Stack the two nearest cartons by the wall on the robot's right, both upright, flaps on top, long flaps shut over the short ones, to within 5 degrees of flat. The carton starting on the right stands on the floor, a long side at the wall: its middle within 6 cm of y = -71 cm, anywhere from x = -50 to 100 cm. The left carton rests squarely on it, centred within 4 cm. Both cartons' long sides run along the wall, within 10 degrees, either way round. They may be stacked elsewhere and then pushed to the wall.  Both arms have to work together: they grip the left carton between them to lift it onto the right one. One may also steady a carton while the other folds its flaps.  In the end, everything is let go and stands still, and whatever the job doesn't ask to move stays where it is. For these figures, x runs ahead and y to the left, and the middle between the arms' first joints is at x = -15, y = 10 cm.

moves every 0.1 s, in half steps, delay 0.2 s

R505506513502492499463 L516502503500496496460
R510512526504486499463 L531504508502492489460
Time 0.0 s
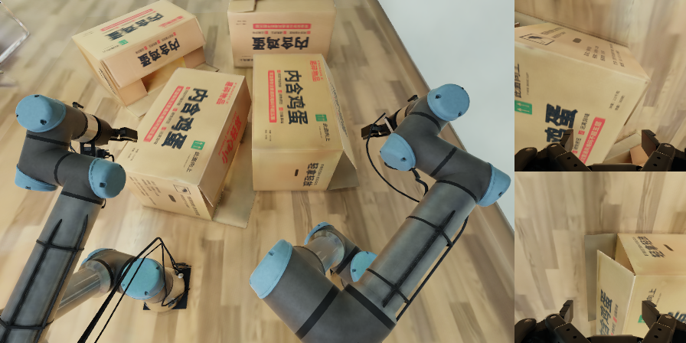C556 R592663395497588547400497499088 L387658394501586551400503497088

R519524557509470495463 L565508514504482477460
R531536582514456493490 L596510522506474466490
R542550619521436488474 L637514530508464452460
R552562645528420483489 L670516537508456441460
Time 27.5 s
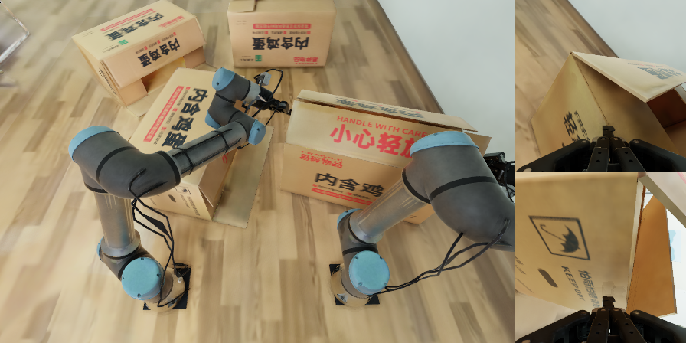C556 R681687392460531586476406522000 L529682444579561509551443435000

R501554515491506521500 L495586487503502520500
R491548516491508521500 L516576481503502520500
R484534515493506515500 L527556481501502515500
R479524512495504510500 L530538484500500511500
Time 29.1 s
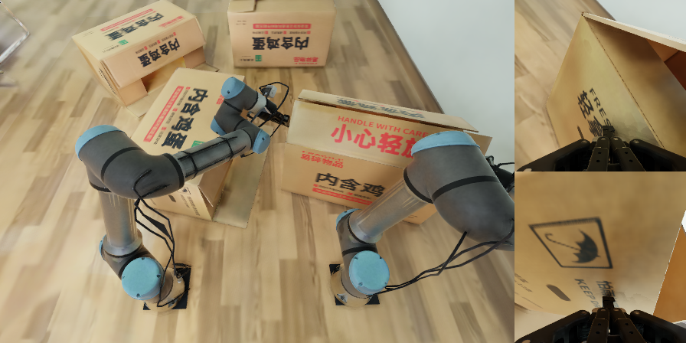C556 R679696395460530587489405528000 L530696441570571509558452434000

R486500503 L503500497
R488500502 L503500497
R488502502 L503500497
R488502502 L503500497
R488502502 L503500497
R488500502 L503500497
R488500502 L505500496
R488500502 L505500496
R488500502 L505500496
R488502502 L505500496
R488502502 L505500496
R488502502 L505500496
R488502502 L505500496
R486500503 L507498495
R484498502 L509496495
R484488502 L509488495
R484480502 L509478495
R484472504 L510470492
R486466503 L510460492
R486472503 L510462492
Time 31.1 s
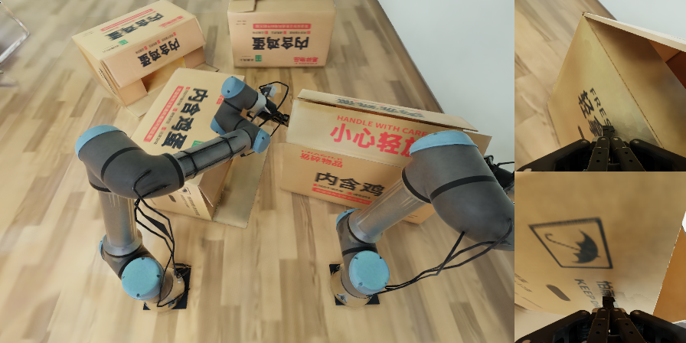C556 R678694395461530587489405528000 L530696442569571510559452435000

R486480503 L511468494
R486488503 L511478494
R486494503 L510482492
R486496503 L510486492
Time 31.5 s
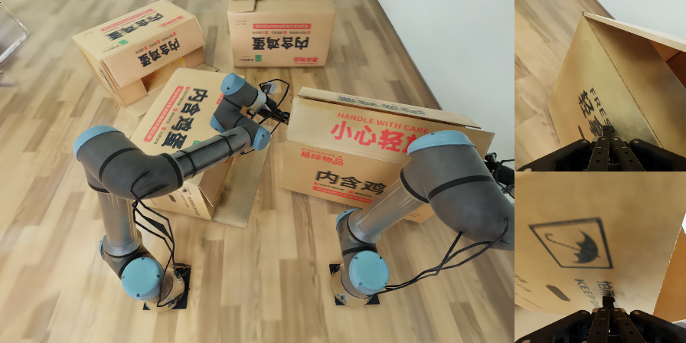C556 R678691395461530587489405528000 L530693442569571510558452435000

R486498503 L510486492
R486498503 L510488492
R486500503 L510488492
R486500503 L510488492
R486500503 L510488492
R486500503 L512490491
R486500503 L510490492
R486500503 L510490492
R486500503 L510490492
R486500503 L512490491
R486502503 L512490491
R486502503 L512490491
R487502499 L515490490
R488500496 L520490486
R496500482499502503500 L529490481501506497500
R503500469 L540490475500508496500
R515500449499508503500 L555490464500512496500
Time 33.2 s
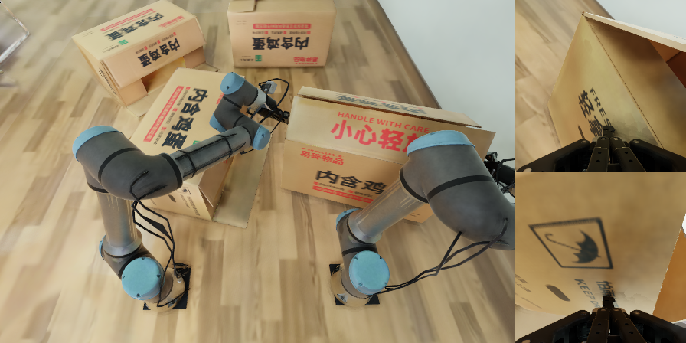C556 R678691395461530587489405528000 L529693441569571510558452435000

R527500434499510503500 L567490458499514496500
R531500424500512504500 L576492452499516496500
R534502419500512504500 L578492447499518496500
R537500416500512504500 L582494446499518496500
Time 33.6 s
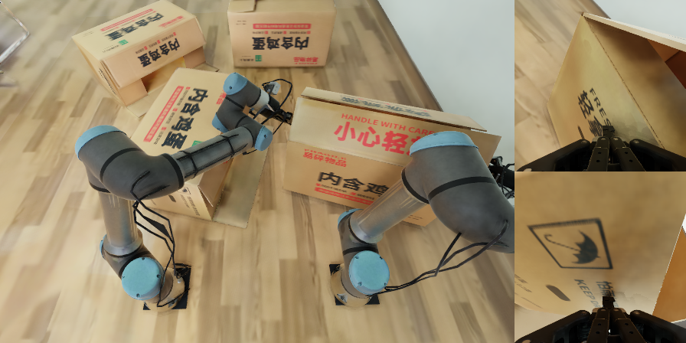C556 R681691389464530588490405529000 L534692439570571507556452432000

R540500412501512504500 L586494444499518496500
R540502412501512504500 L585494442499518496500
R539502411501512504500 L587494442499518496500
R539502415501512504500 L585494442500518496500
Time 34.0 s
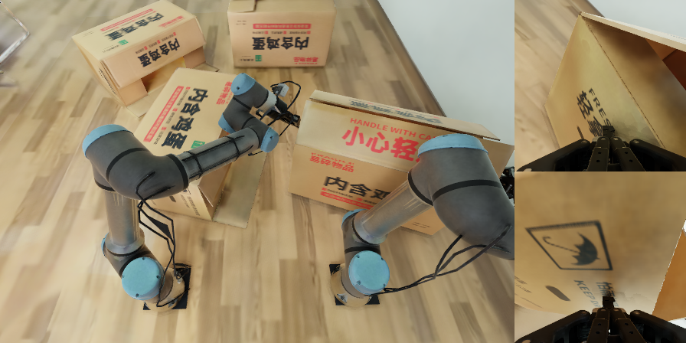C556 R686691378469530590493404529000 L541692434571570502551451429000

R537502418500512504500 L583494443500518496500
R531502429500510504500 L573494449500516496500
R524502440500508504500 L566494454499514496500
R516502458500506504500 L554494463499510496500
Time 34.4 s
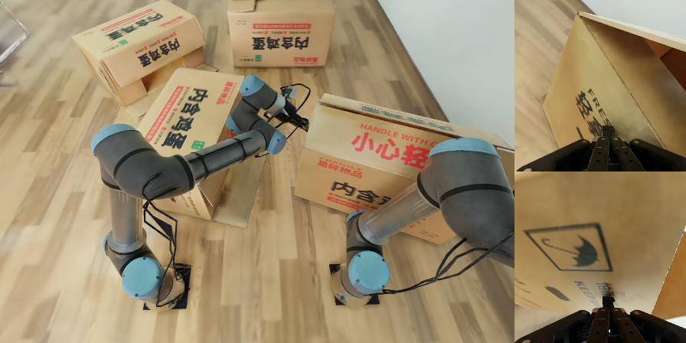C556 R692691368474529592495404529000 L549692429572570498546450426000

R505502474 L541494472499508496500
R499502485 L530494476499506496500
R493502494 L523492481
R491500499 L520492484
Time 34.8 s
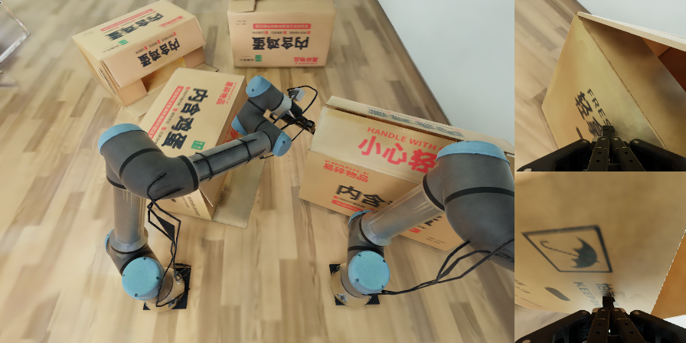C556 R695691363476529593497404529000 L553692427572569495543450425000

R487500500 L518494487
R488500502 L517494487
R488500502 L516494485
R486500503 L514492486
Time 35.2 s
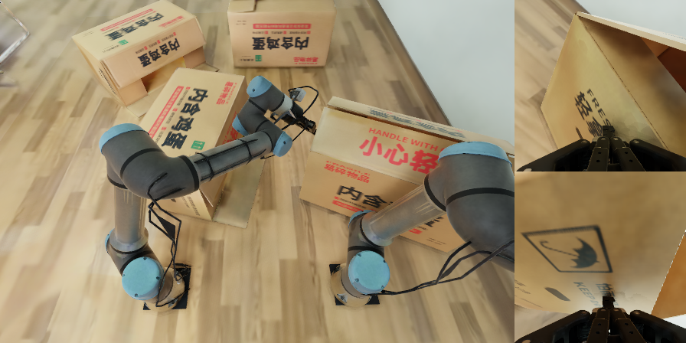C556 R696691363477529593497404529000 L554692426572569495543450425000

R486502503 L514492486
R486502503 L514492486
R486502503 L514492486
R486500503 L514492486
R486500503 L514494486
R487500505 L515494488
R487502505 L515494488
R487500505 L515492488
R486506503501498502500 L514498486
R488510502 L511502485
R488516502503498501500 L511508485503502497500
R490520502 L510512486
R492522501 L508514486
R494524500 L508514486
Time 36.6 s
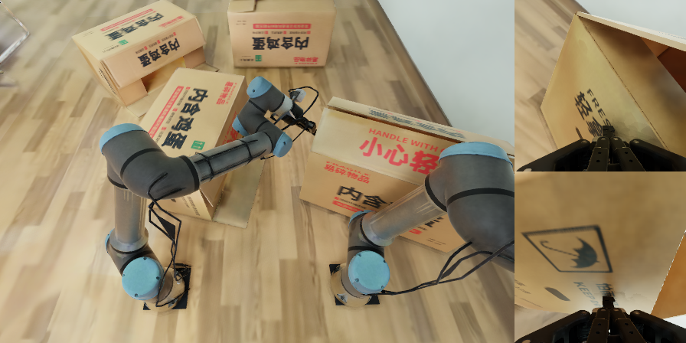C556 R696692362476528593497404528000 L554693426572569495543450425000

R492518501 L508510488
R492514501 L507506491
R492508501 L507502491
R492506501 L507500491
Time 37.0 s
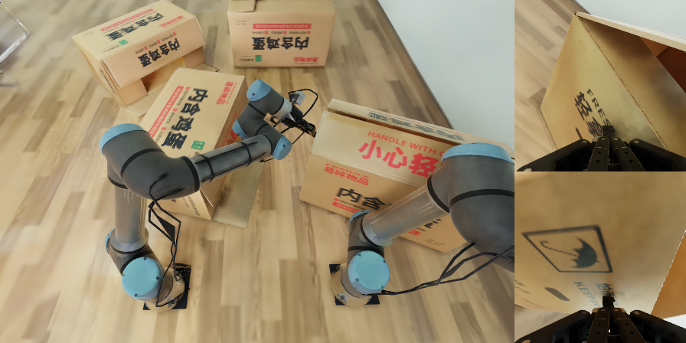C556 R696694362476528593497404528000 L554695425572569495543450424000

R492504501 L507498491
R492504501 L509496490
R492504501 L510496492
R493502503 L510496492
R493502503 L510496492
R493502503 L509496490
R493502503 L509494490
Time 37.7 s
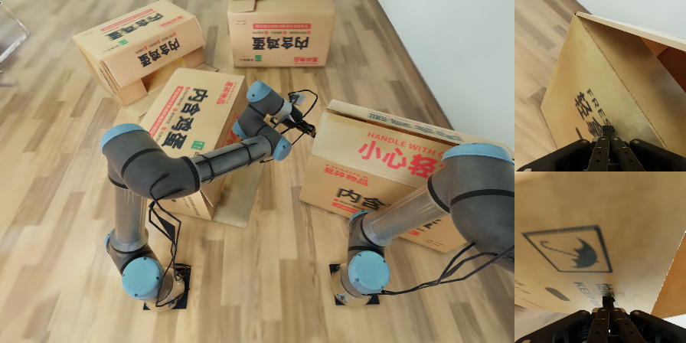C556 R696694362476528593496404528000 L553696425572569495543450424000

R492502501 L507494491
R492502501 L507494491
R506500493502500499500 L507494491
R518498485 L507494491
R533482456505518490500 L507494491
R544468430506534483500 L506494493
R535446395508560465500 L502496499
R521428368507578450500
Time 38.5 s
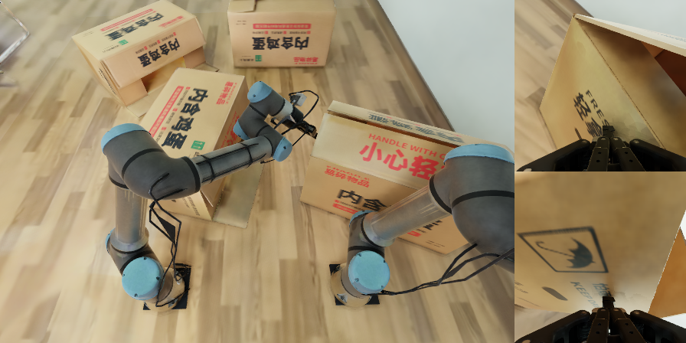C556 R698693359480527594496404527000 L555695424573568495542450424000

R497408354495572436500
R477392348482560428500
R473388376465512441500
R473390405452470458500
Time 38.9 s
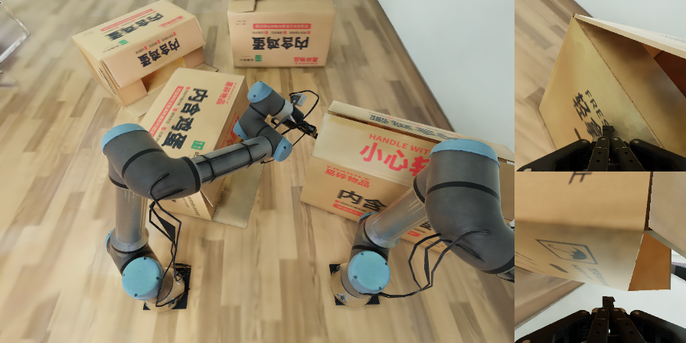C556 R701684344514526596483406528000 L555695424573568495541450424000

R471398434440434477500 L486498507
R470404449434410488500 L471498515
R442410464424404486500 L455480538504498500500
R416412474419402477500 L438464557505496502500
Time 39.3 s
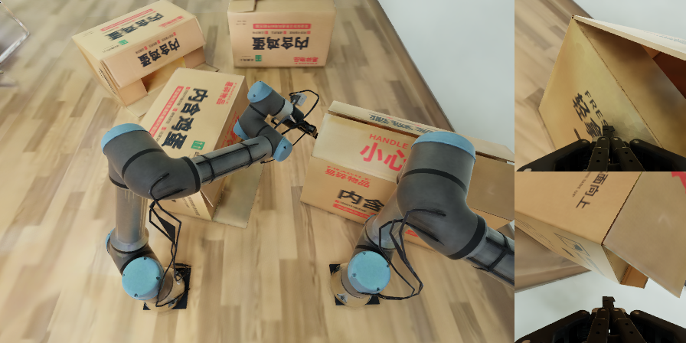C556 R697671333507544590463418543000 L554695425573568495541450424000

R375420496416408465500 L455422581511492502500
R345428515417410456500 L477384598515488501500
R344432533419408455500 L505352609519484499500
R352434545421404459500 L527332612523482498500
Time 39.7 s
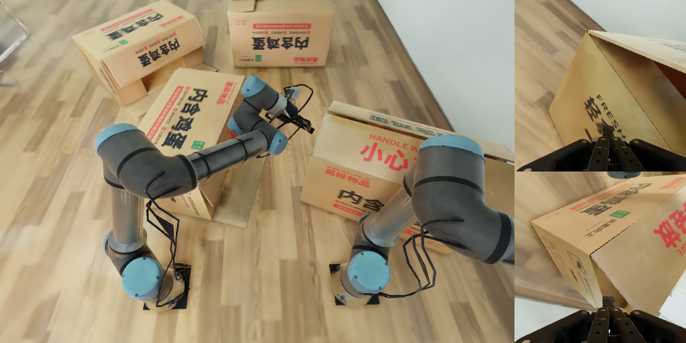C556 R686661331480571567437438547000 L549689432573568498543452423000

R402454569435420469500 L564332596523482498500
R449474587449436478500 L593336578523482498500
R493504601467460485500 L635362541522484500500
R520528610479476491500 L665388509520486503500
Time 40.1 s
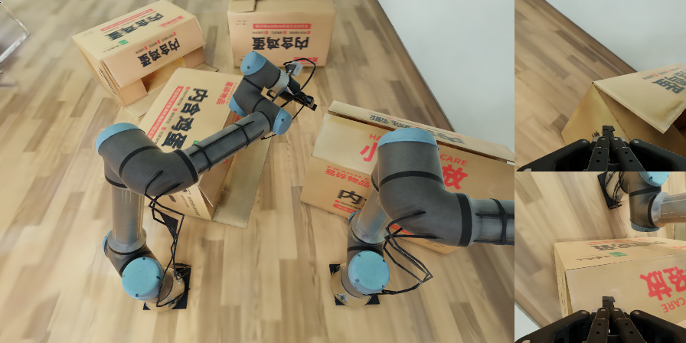C556 R670655338474591533413463534000 L553668445574567510548459422000

R534556607490488495500 L654438466519488506500
R540574602495494498500 L632482431515490507500
R536590589 L580526412511494507500
R533598577 L535558406506496504500
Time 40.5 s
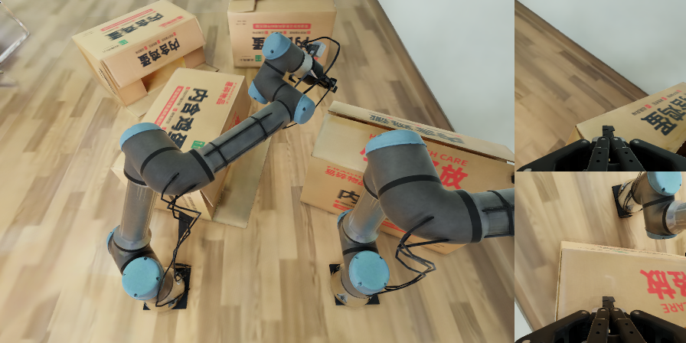C556 R673658351475594523409469527000 L571656445572566520552467422000

R524592559 L501580412
R518582542 L483590421
R511568530 L479588439
R508558521 L481580454
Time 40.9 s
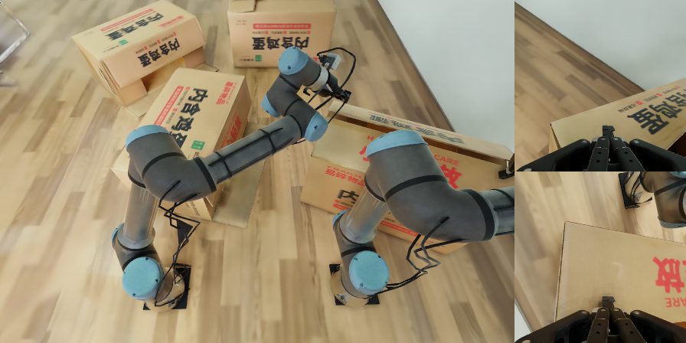C556 R676669359475594523409469527000 L576663434571567523554470421000

R505546513 L486568467
R504536509 L489558476
R502526506 L492546484
R501516504 L494538489
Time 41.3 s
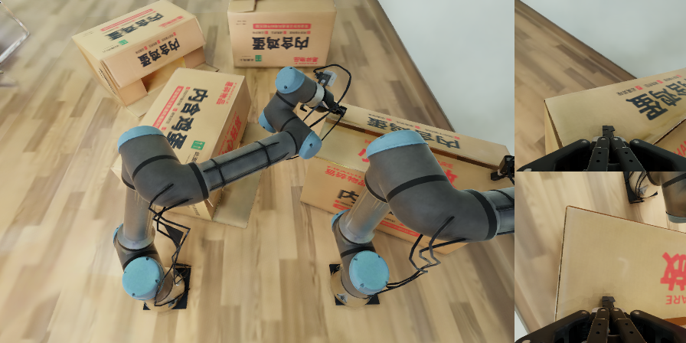C556 R677676362475594523409469527000 L574672429571567523554470422000

R501510502 L497526493
R500506500 L498516494
R498504501 L499510496
L499506498
